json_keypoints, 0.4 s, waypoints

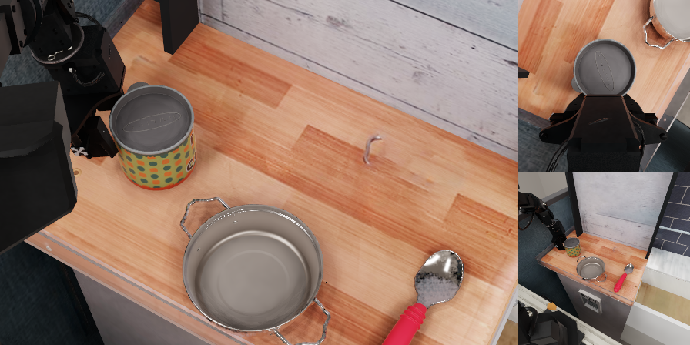R 290 204 48, 9 -17 -98, -88 -47 0, 43. Camera 9 -121 624, 45 28 -85, 53 -85 0
{"arm": {"points": [278.9, 224.7, 166.2, 317.7, 219.4, 48.4, 261.9, 189.3, 48.4]}}

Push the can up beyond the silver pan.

{"arm": {"points": [291.2, 198.3, 163.0, 330.5, 190.1, 45.6, 274.0, 161.1, 45.9]}}
